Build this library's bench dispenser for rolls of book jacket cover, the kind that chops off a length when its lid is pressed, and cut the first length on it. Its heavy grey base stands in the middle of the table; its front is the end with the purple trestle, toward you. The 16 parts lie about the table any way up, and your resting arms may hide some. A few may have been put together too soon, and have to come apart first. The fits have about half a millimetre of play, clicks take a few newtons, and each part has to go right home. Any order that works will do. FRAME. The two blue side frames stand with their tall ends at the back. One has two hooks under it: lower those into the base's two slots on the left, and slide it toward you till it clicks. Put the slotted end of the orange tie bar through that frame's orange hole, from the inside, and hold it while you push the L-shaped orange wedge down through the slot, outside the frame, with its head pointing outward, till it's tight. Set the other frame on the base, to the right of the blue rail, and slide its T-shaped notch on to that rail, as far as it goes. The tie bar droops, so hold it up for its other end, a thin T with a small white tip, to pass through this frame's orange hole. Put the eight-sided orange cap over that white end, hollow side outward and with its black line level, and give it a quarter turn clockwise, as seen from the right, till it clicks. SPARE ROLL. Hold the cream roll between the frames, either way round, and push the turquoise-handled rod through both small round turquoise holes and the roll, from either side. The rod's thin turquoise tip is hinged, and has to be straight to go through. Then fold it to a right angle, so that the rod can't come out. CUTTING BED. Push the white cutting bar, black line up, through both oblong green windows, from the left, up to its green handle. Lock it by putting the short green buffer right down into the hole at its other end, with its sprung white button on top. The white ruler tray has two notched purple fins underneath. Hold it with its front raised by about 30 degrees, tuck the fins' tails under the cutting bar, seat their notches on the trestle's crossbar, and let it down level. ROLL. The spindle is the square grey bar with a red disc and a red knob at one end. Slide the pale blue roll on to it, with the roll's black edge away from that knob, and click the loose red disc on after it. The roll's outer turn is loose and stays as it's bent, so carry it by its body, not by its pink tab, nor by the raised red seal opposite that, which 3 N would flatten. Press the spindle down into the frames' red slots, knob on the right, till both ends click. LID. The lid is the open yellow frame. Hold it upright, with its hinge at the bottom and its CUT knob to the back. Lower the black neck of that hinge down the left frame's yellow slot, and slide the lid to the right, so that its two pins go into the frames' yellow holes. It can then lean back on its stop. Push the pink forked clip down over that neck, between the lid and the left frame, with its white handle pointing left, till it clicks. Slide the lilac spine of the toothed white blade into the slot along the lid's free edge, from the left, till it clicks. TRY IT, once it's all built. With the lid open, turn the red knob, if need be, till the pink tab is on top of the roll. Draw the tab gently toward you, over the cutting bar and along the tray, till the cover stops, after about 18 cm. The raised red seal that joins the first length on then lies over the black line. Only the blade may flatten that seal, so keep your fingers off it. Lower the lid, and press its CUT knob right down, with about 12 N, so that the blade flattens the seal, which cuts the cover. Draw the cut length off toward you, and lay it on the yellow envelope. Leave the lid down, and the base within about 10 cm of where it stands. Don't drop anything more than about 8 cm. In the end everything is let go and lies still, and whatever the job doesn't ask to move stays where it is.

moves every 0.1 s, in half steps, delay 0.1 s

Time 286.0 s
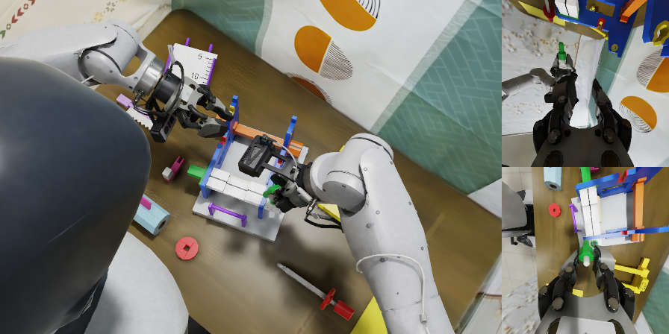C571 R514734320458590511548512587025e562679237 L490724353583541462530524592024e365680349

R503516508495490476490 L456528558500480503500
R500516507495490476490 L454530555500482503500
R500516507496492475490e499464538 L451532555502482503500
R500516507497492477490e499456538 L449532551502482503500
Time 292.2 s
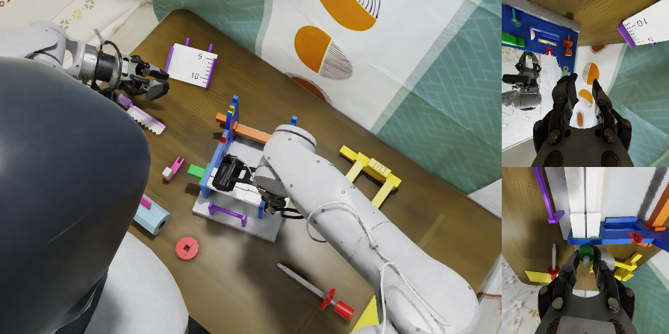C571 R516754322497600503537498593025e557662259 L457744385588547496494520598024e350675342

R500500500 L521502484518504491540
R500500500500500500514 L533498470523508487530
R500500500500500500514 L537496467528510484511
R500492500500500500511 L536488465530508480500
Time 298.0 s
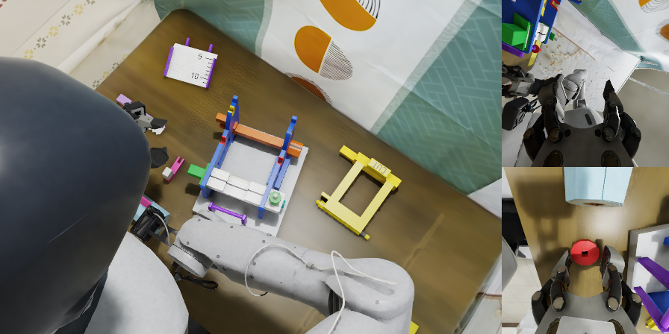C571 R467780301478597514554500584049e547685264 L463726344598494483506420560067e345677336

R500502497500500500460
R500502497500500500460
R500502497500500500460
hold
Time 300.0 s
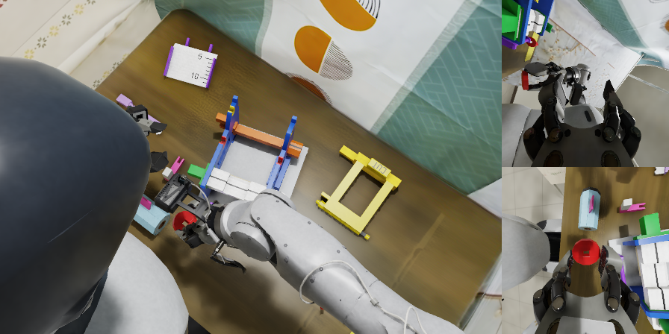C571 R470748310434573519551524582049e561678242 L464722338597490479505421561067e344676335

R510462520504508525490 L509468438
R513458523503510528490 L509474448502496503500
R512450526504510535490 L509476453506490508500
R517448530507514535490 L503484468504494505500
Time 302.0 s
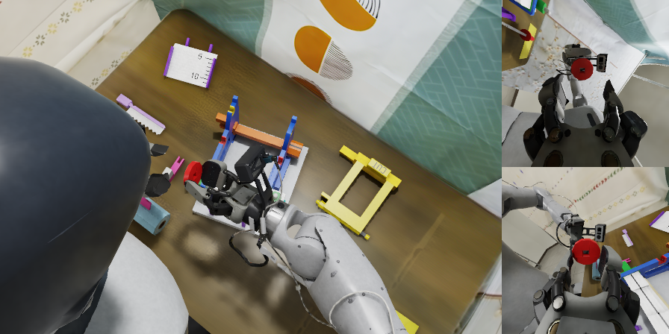C571 R475716324414500551542555572049e561686225 L466715327598494483505420559067e341671334

R502492503
R502492503
R502492503
R502492503
R501492504
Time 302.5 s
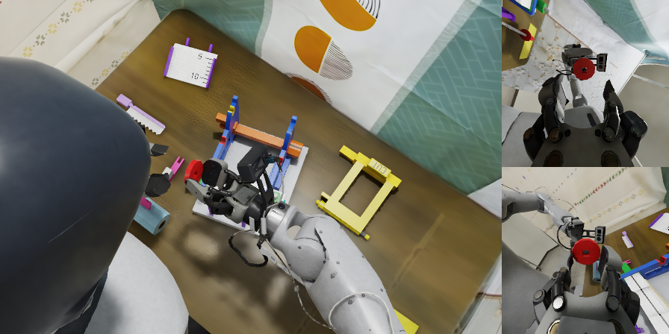C571 R475715324414499552542555572049e560686224 L466715327598494483505420559067e341671334

R500494503
hold
hold
hold
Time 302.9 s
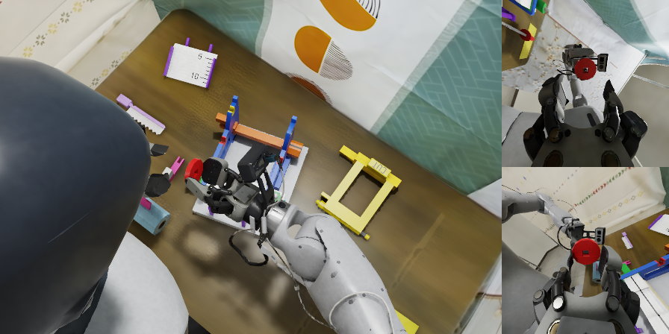C571 R475714324414498552542555572049e561686224 L466715327598494483505420559067e342672334

hold
L518498497
L532496496
L526492495
L522494499
L522496499
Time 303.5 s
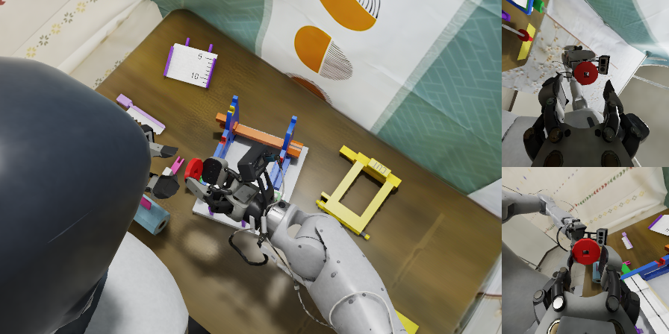C571 R475714324414498552542555572049e561686225 L471715325598494483506420560067e343675335

L522496499
L517498500
L516498501
L508500501
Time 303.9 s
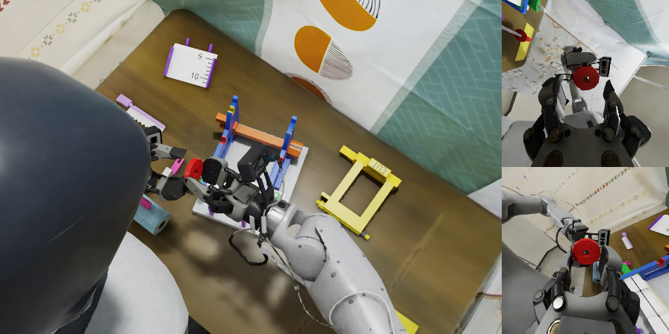C571 R475714324414498552542555572049e561686225 L475715325598494483505420560067e345678335

L508498501
L511500502
L511498502
L505500504501500502460
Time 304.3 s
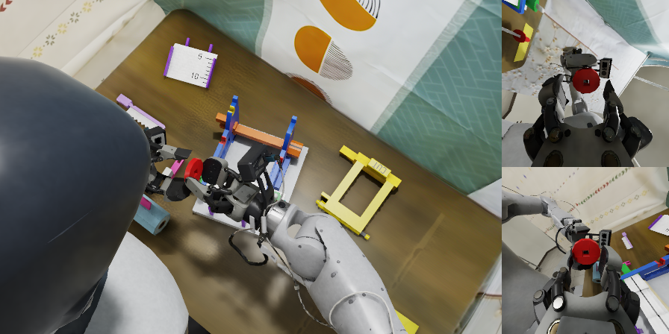C571 R475714324414498552542555572049e561686225 L477714324598494483505420560067e346679336

L501500504501500502460
L500498503503500500460
L500500500500500500460
L498500501500500500460
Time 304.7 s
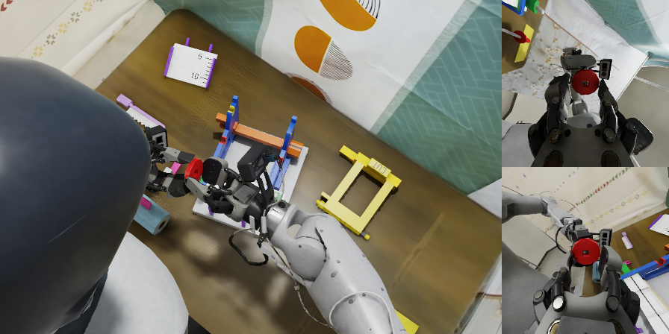C571 R475714324414499552543555572049e561686225 L477714325598494483506420559048e346679336

L498500501500500500460
hold
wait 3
R502500499500500500518
R502500499500500500518
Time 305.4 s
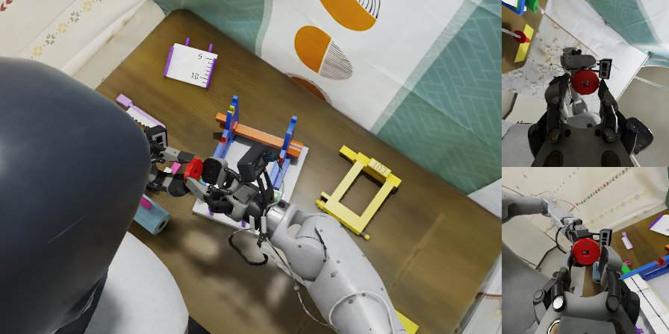C571 R475714324414498552542555572050e561686225 L477714325598494483506420559048e346679336

R500502500500500500515
hold
hold
hold
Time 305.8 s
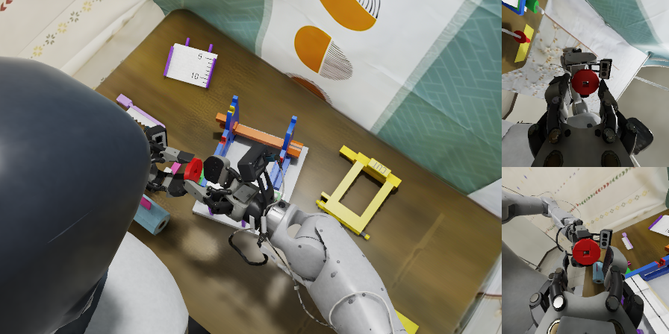C571 R475714324414498552542555572065e561685224 L477714325598494483506420559048e346679336

hold
R514502492
R525502483
R548504474
R560504467
R546506468498508507474 L498504511508504504490
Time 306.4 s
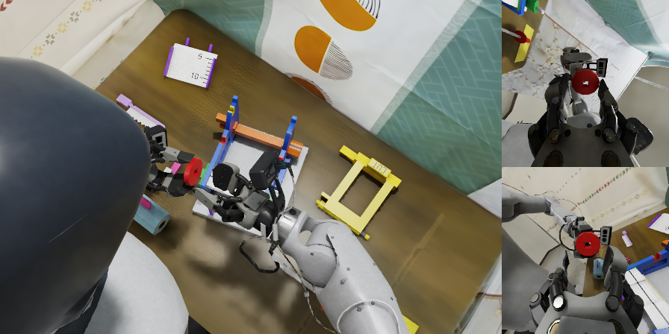C571 R483714319414498551541555573065e561684219 L477714325598494483506420559048e346678336

R524506469498514514474 L495510524516508511490
R512512453495518524484 L491512542524510515490
R515514446493522528500 L487512550530514517490
R517520442492524529500 L486516551532514519490
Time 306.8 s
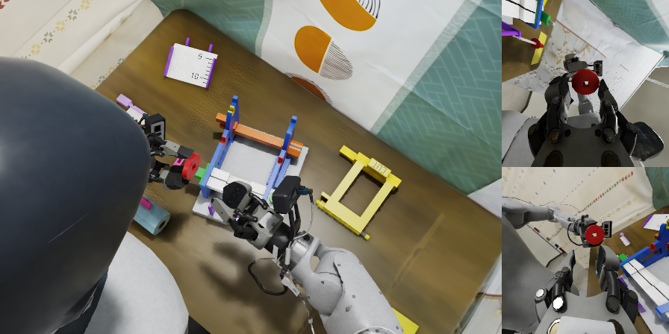C571 R488715312423486562542562566041e560683209 L475718331596508475520414546048e345674338

R518522444492526529500 L485516549530514517490
R520526447492526529500 L483520543530514517490
R520526450489526528500 L480522543532514519490
R521528452488526527500 L478526537530516520490
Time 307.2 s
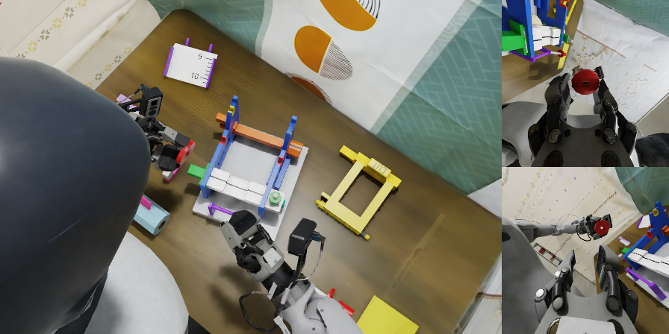C571 R492718302441474576539574555041e558683200 L471723339590528468536410524048e345670340

R521528452489526526500 L478526537532514519490
R522530456489526526500 L475528534530514517490
R523530457488526524500 L473528531529516518490
R524532459487528522500 L472532529530514520490
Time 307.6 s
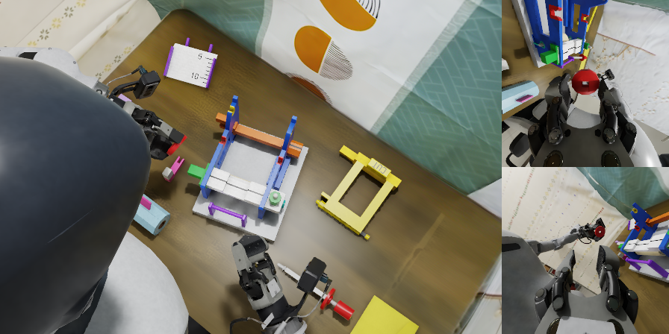C571 R498722294462470588534583543041e555684195 L465730345581548466551414499048e346668341

R525534461485530524500 L473534528529514518490
R524532462485528524500 L470536523529516518490
R525532463487528522500 L470536523530516520490
R526532465486530521500 L469536519529516518490
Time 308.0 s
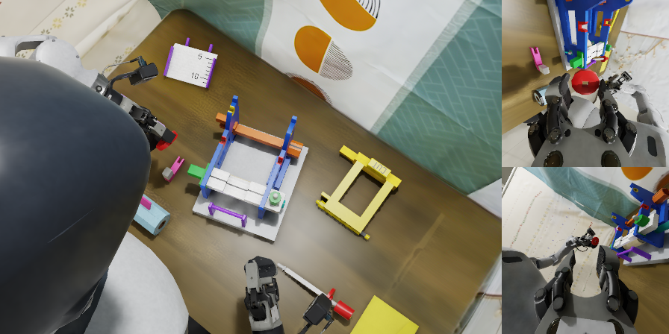C571 R505728287487474596528592528041e553685192 L458738350569566471561425475048e346666342

R526534468483530520500 L468536517529516518490
R526534468483528520500 L466540515527514519490
R526532468483530518500 L465538514527516519490
R529534468482530516500e483506478 L464542509527516519490
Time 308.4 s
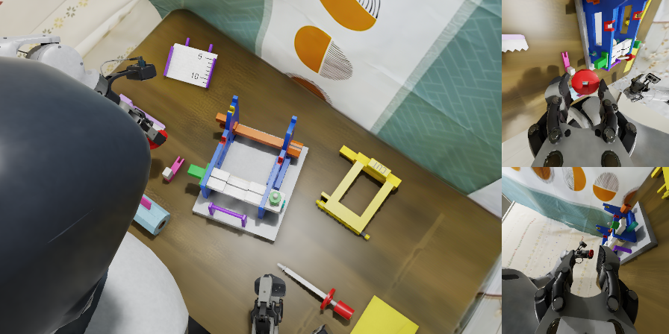C571 R512735281512486598520597512041e551687189 L451747354556580479567442454048e347666342

R527534469480530517500e481506474 L464542509529516518490
R531534471479530516500 L462546503529516518490
R529532473481530514500 L460548503527516519490
R533532475480530513500 L456550498527516519490
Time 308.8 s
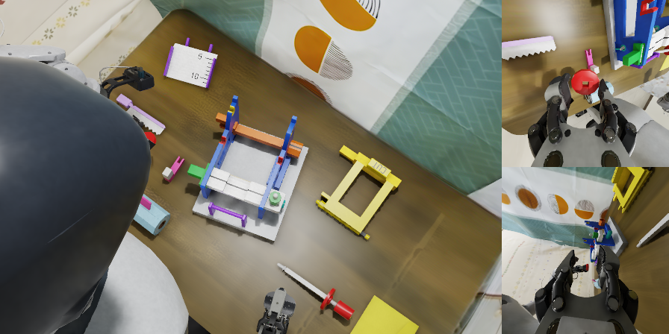C571 R519743275535502594510599494041e548688186 L443757356541591492568464436047e347666342

R532534476480530513500 L456552495527516519490
R533534480480528510500e484506482 L456554488526516521490
R532534483480528510500e482506479 L455554487524514519490
R520520487488518507500 L472536486514510512490
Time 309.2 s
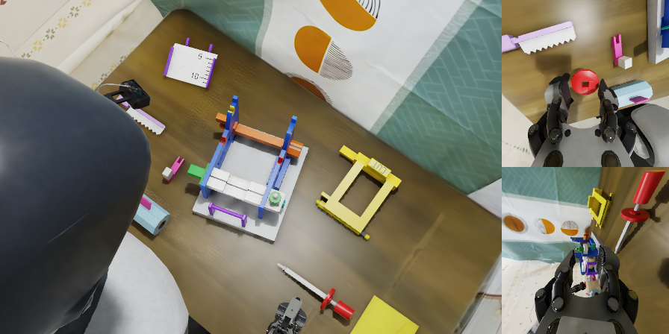C571 R527751271553520583500597477041e546689185 L433767356528596508564488424047e347667342

R522522489485518506500 L476530488512508509490
R536536485478526507500 L474532492516508511490
R540538490478528507500 L480522487508506507490
R540536493478526507500e480516490 L497506490
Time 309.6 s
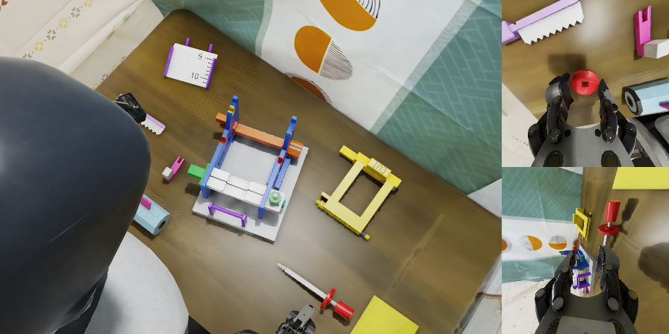C571 R534758267564534569490593464041e545690183 L428773354522597514560498420047e348669342

R524518499488514504500e478510481
R519518496490512503500
R522526493484514502500
R523522497488514501500
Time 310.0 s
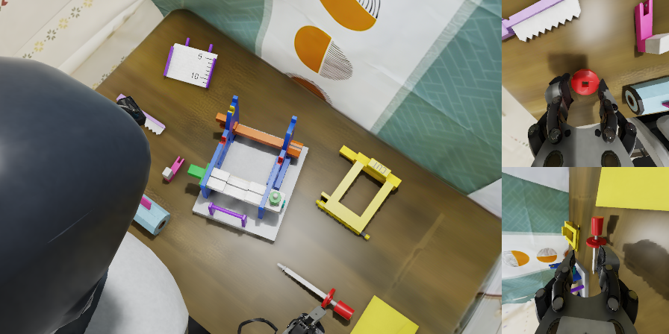C571 R539763266570543557484588455041e542693182 L428773354522596515560498420047e348669342

R520516500491512502500e481516492
R513510500493506500500e478510484
R508510497494506502500
R509514496494506502500
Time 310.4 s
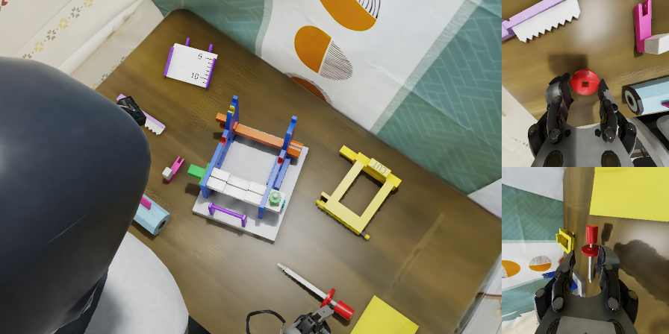C571 R542766266573546550480585451041e539695181 L429773354522596515560498420047e348669342

R512512499496506501500
R512510499494506499500e477512490
R510508500493506500500e472512486
R506510495494506502500
